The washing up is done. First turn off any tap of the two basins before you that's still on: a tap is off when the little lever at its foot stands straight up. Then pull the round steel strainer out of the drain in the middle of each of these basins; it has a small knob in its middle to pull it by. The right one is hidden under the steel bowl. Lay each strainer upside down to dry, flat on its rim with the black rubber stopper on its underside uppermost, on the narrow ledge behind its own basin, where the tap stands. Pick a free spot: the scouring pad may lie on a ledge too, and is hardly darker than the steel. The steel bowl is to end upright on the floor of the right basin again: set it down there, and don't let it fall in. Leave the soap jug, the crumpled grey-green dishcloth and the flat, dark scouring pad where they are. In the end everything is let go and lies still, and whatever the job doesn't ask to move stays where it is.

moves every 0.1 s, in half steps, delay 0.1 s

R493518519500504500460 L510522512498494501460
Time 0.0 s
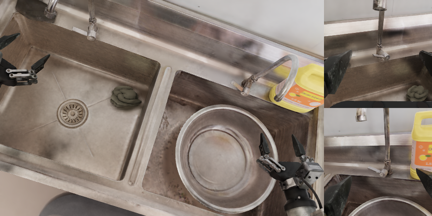C570 R609670292500529596600501500088e576677140 L454668340554527580583499445088e397678197

R485538535498508501460 L517542524498488501460
R474546547499508502460e521504515 L530552525498488501460e495502512
R473548549499508502460e532502516 L531556527498486501460e488498518
R469552544496504501460 L531558522496488501460
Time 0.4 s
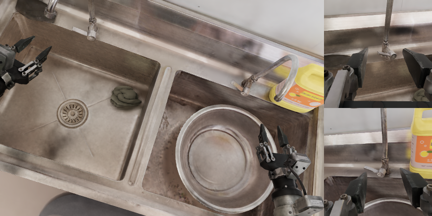C570 R607678300508530595600501492036e578680143 L458677346544528585589500454036e398680199

R472550546498506501464 L530556525496490499465
R475548551498508501479 L529556529496488499481e509520531
R471550552499508502494e520522540 L528560532496486501500e510520535
R478528533e529504523 L523538516498492501500
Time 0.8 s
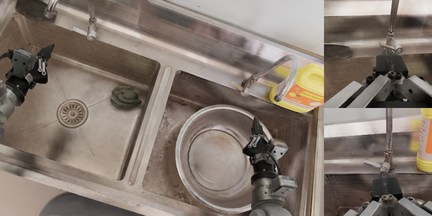C570 R604687308513531594599500486000e579683149 L462687351536530588593500462000e399683203

R476534532498502501500 L521536517498492499500
R481542543498508501500 L522546527498488501500e519524530
R473552551499508502500 L530558531496486501500e523526537
R481530535e511514532 L521538517498492501500
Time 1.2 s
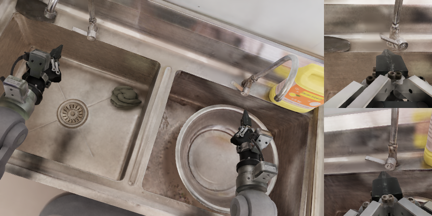C570 R600695316518532593598500481000e581687156 L465696356528532591596500470000e403688208

R483530534498506501500e514512535 L518530520498494499500
R486540544498508499500 L513536532498490501500
R473548551499506502500 L520540532498490501500e525522536
R487542556498508501500 L517534539498494501500e515516546
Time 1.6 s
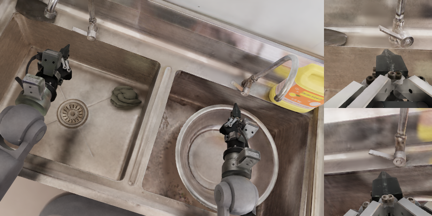C570 R597703324523534591597500476000e581691164 L469704361522533592597500477000e408692214

R490538561498506501500 L514526548498496501500
R503520560e510516564 L506508550
R515506554500502500500e522508556 L506496544
R521488544 L507482533e496500543
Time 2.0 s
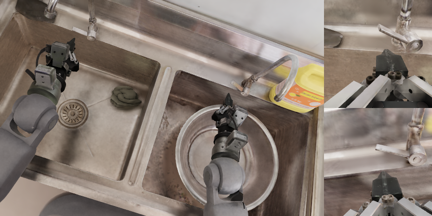C570 R597709335526535590596501472000e579696176 L471707370519534592598500480000e412695223

R516480533 L510476522e490496538
R516468518 L516470512
R515460508e531490512 L522464504
R515458500e537486504 L523466502
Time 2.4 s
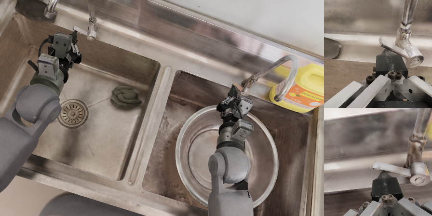C570 R600706340526536590596501472000e582697182 L473703373518535592598501480000e411695229

R516460498 L519474501e488494522
R513472496 L515484500e478488523
R514476498 L513486501
R510484499e533484499 L511490501
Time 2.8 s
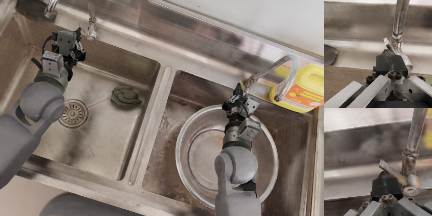C570 R602701339526535590596500472000e587695182 L475700374518535592598500480000e410695233

R510484499e541480497 L504494501
R512482497 L502496501e476486517
R512480497 L502496499e468482520
R512484497e530482497 L502496499
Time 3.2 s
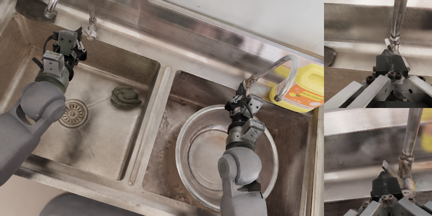C570 R603699338526535590596500472000e593692182 L476699374519534592598500480000e408693235

R510490497e529484498 L504498499
R506492500
R502494501
R502494501
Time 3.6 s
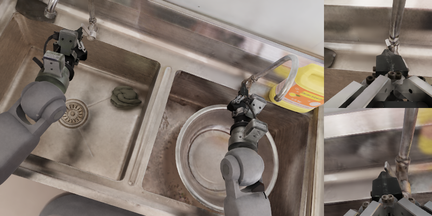C570 R604698338526535590596500472000e595690181 L477699374519534592598500480000e407693235

R502496501
R502496501
R502496499
hold
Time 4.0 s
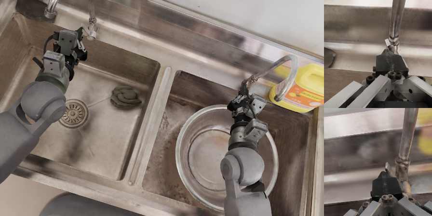C570 R604698338526535590596500472000e596690181 L477699374519534592598500480000e406692236

hold
R504498499
R506498498
R507496496
R507498496e532478495
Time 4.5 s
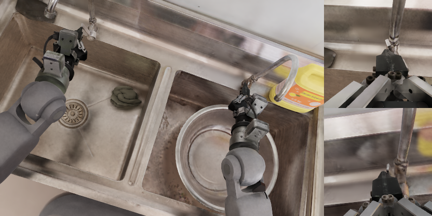C570 R605697338526535590596500472000e596689181 L476699374519534592598500480000e406692236

R505498496e538474495
R505498496
R503498497
R505498496
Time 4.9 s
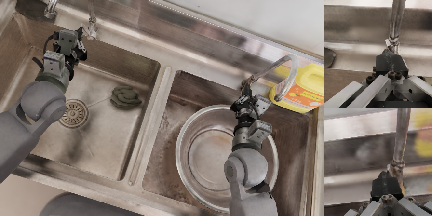C570 R606696337526535590596500472000e601686180 L476699374519534592598500480000e406692236

R505498496e528478496
R505500496e532474497
R505500496
R505500496
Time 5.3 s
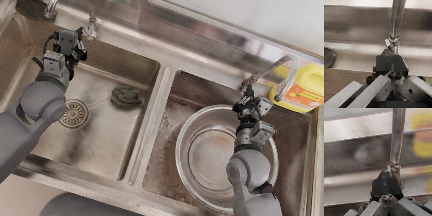C570 R608696337526534590596500472000e605683180 L476699374519534592598500480000e406692236

R505500496
R507500496e522482496
R509500495e524478497
R511500495
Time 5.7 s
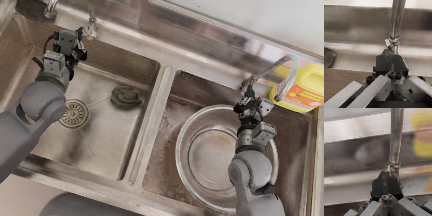C570 R608695336525535590596501473000e607681179 L476699374519534592598500480000e406692236

R500500500500500500500
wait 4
L502498501
L506496500
L508496500
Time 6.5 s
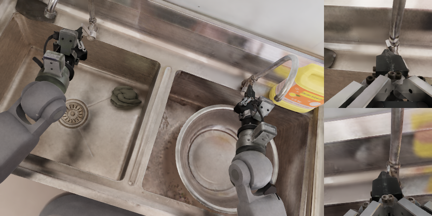C570 R608695336525534590596501473000e609680179 L477698374519534592598500480000e406692237

L510496499e482488518
L510496499e477484521
L510496499
L510496499
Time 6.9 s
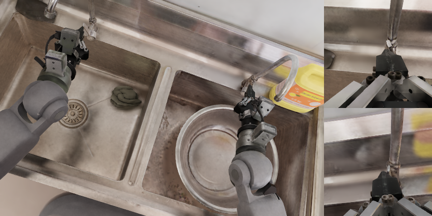C570 R608695336525534590596501473000e609680179 L478698374518534592598500480000e404691239

L510496499
L510496499e485488519
L512498499e481484522
L510498499
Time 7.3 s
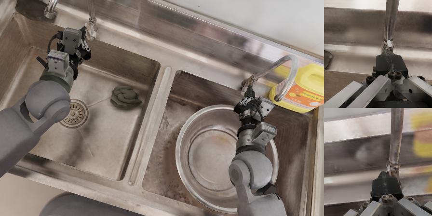C570 R608695336525535590596501473000e609680179 L479697374518534592598500480000e403690241

L510498499
L508498500
L510500499e488490518
L512500499e485486521
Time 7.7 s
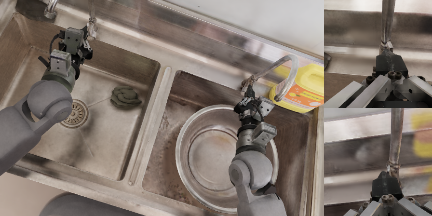C570 R608695336525535590596501473000e609680179 L480697374519534592598500480000e402689243

L510500499
L508500498
L500500500
hold
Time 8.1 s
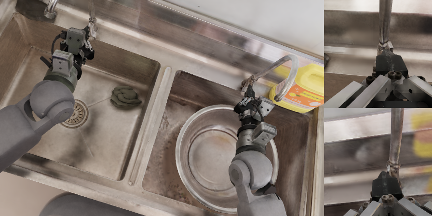C570 R608695336525535590596501473000e609680179 L481697374518534592598500480000e401687246

hold
hold
hold
L496502485
L491504469
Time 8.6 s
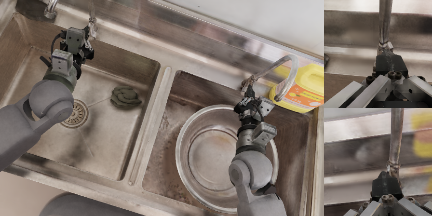C570 R608695336525535590596501473000e609680179 L481697373519534592598500480000e399686244

L482514453496498501500
L476520445492498502500
L473530443487498504528e462474476
L470538446483496505528e465472485
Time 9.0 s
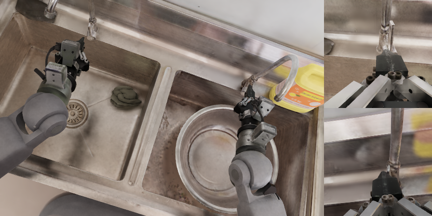C570 R608695336525535590596501473000e609680179 L476701363517540590598500481005e395684238

L480530460487498504523
L481536462482498503507
L474546460478496504500
L472544460478496504500e474474505
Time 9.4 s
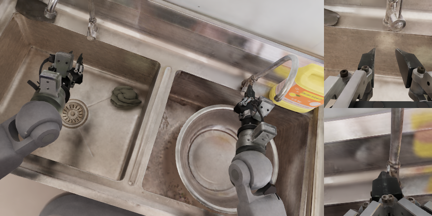C570 R608695336525535590596501473000e609680179 L473708355515550585599500483028e390681236

L476550461478496504500e471470517
L482552466479496506500
L488550466478496504500
L492554471478496502500e494490523
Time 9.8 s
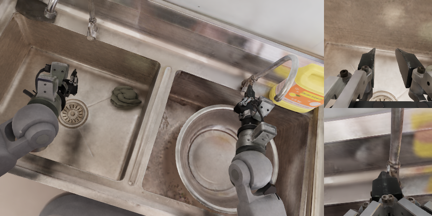C570 R608695336525535590596501473000e609680179 L469719346511564576599500486028e387677237

L494560471476494503500e493488533
L491554477479496506500
L497556476478498504500
L497564474476496503500e506500527
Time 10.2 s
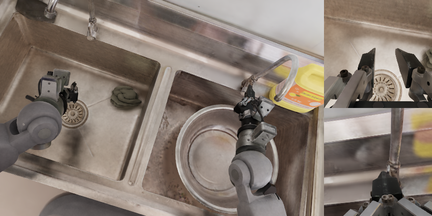C570 R608695336525535590596501473000e609680179 L468731340508576564599499489028e387677241

L497558476478494502500e500492535
L492556479480494504500
L495562474476496505500
L497560476478496504500e509498531
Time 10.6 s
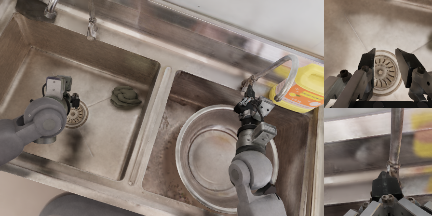C570 R608695336525535590596501473000e609680179 L467745333504588548600499493028e389677246

L499552482482496501500e500488537
L491546484482498503500
L492540486485496504500
L496534487488496503500
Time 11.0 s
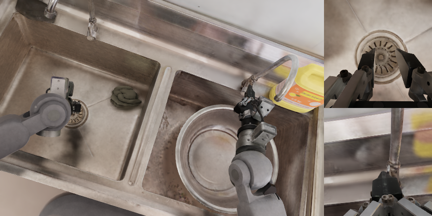C570 R608695336525535590596501473000e609680179 L467753329503593537600499495028e390677251

L500522492492498502500e492476536
L498518494494500502500e486466544
L494514500495500504500
L498518492492500502500
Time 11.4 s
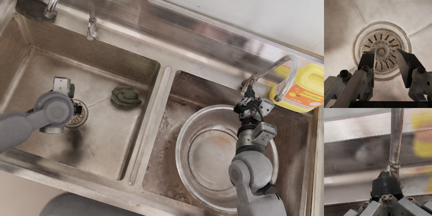C570 R608695336525535590596501473000e609680179 L467758327502595532600499497028e390674256

L499516496e496484524
L498514494496498501500e494478529
L493514496494498502500
L495514497494500502500
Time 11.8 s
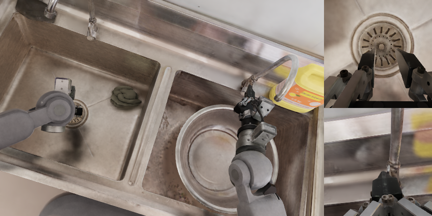C570 R608695336525535590596501473000e609680179 L467761325501596528600499497028e390672260

L496510499
Le499492513
Le499492511
L497500503
